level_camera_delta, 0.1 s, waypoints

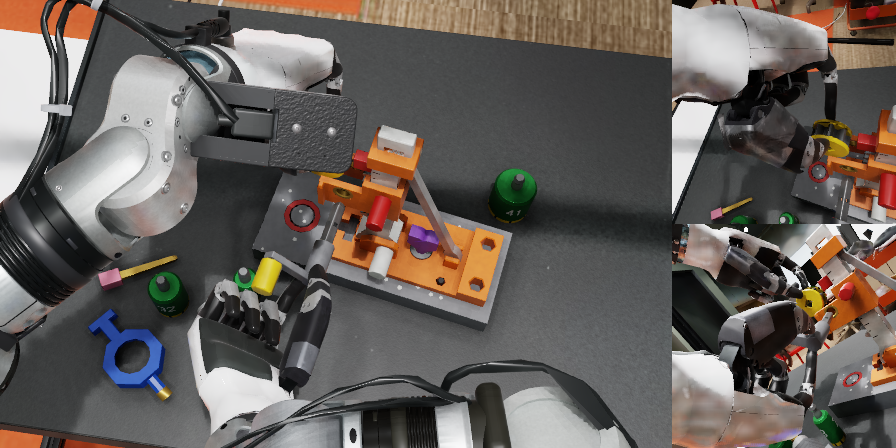R -21 626 234, 41 7 91, -50 85 16, 16, tips 10 87 182, 0 119 180, -11 82 116, -28 85 117, -46 87 119. L -9 583 330, 31 94 -11, -31 -1 -95, 21, tips 6 -83 183, -4 -122 179, -16 -84 118, -33 -83 117, -51 -87 118. Camera 765, 0 91 41, 100 0 0

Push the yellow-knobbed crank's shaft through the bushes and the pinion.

R500500500500500500484t500500500 L501503499499500500479t500500500i500500500m500500500
